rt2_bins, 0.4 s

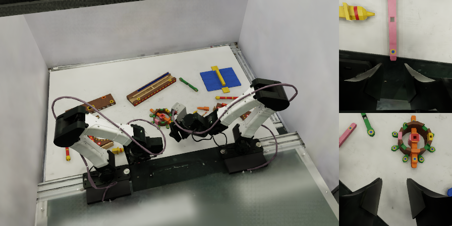R 137 -28 71, 67 54 -50, 63 -78 0, 49. L 40 161 40, 47 6 -88, 13 -99 1, 40. Camera -595 162 1148, 61 -14 -78, -22 -98 0

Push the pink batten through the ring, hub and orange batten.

0 128 128 128 128 128 128 104 128 127 128 127 128 127 135
